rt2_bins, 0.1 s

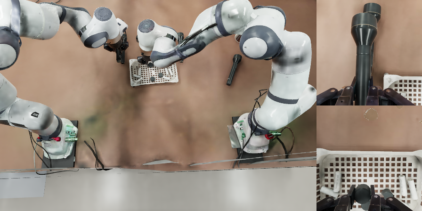R 359 21 81, 5 0 -100, 7 -100 1, 28. L 429 201 119, 15 2 -99, 8 -100 -1, 21. Camera -232 -19 1112, 31 0 -95, -3 -100 -1

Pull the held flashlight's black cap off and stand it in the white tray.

0 128 128 128 127 128 128 255 128 128 128 128 128 128 254
